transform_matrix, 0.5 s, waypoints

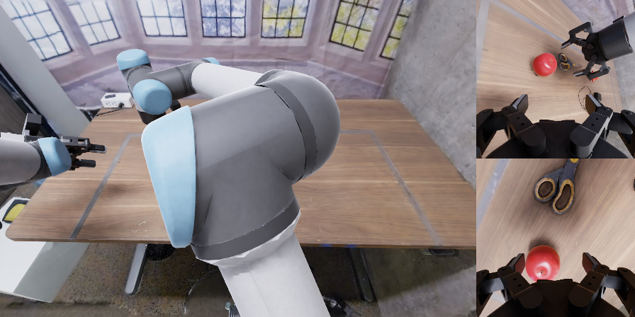R 600 278 105, -1 -1 -100, -84 -54 2, 85. L 474 419 175, 44 -65 -61, -6 -70 71, 85. Camera 41 8 630, 68 2 -73, 1 -100 -2
right matrix: 0.537 -0.844 -0.012 0.600 -0.844 -0.537 -0.011 0.278 0.003 0.016 -1.000 0.105; gripper: 0.085
left matrix: 0.894 -0.063 0.444 0.474 0.276 -0.704 -0.654 0.419 0.354 0.707 -0.612 0.175; gripper: 0.085

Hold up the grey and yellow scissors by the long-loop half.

right matrix: 0.192 -0.981 -0.005 0.614 -0.981 -0.192 -0.001 0.182 0.000 0.005 -1.000 0.100
